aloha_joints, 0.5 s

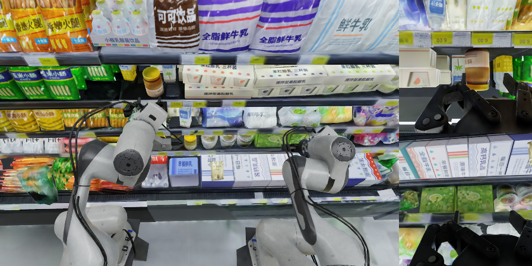R joints -4 -63 -6 -161 -4 127 -9, 350 -425 605, 48 -1 -88, -3 100 -2, 87. L joints 10 -68 -33 -143 -9 143 -25, 377 175 834, 90 10 -42, -10 99 0, 68. Camera -134 -28 1462, 52 2 -85, 7 -100 2
[0.179, -1.192, -0.578, -2.495, -0.164, 2.495, -0.437, 0.78, -0.068, -1.095, -0.107, -2.815, -0.067, 2.225, -0.163, 0.99]

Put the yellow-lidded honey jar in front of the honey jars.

[0.179, -1.175, -0.573, -2.483, -0.163, 2.494, -0.436, 0.77, -0.068, -1.095, -0.107, -2.815, -0.067, 2.225, -0.163, 0.99]
